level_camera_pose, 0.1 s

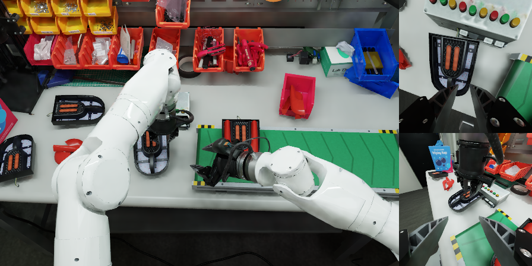R -27 830 473, -73 52 44, 52 1 85, 60. L -139 875 558, -10 100 -1, 96 10 24, 22. Camera 965, -3 83 56, 100 4 0
R493708368427552544552501585060 L465719390490600499596510524022

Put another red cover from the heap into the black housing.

R493708368427551544552501585060 L456718388496600497593505537022
